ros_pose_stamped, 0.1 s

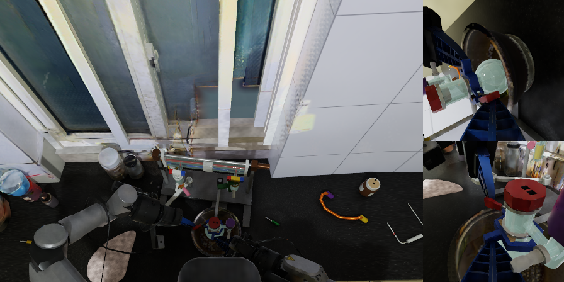R 278 -28 95, 47 80 -38, 86 -51 1, 0. L 330 59 102, -15 -81 -57, 12 56 -82, 0. Camera 45 -24 1316, 45 1 -89, -1 -100 -2
right_pose: {position: {x: 0.2781, y: -0.0284, z: 0.0950}, orientation: {x: -0.720, y: -0.413, z: -0.485, w: 0.275}}
right_gripper: {position: 0.0000}
left_pose: {position: {x: 0.3304, y: 0.0587, z: 0.1024}, orientation: {x: -0.088, y: -0.883, z: 0.460, w: 0.040}}
left_gripper: {position: 0.0000}

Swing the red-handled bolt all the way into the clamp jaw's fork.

right_pose: {position: {x: 0.2780, y: -0.0285, z: 0.0947}, orientation: {x: -0.720, y: -0.413, z: -0.486, w: 0.275}}
left_pose: {position: {x: 0.3214, y: 0.0564, z: 0.1021}, orientation: {x: -0.087, y: -0.883, z: 0.460, w: 0.042}}
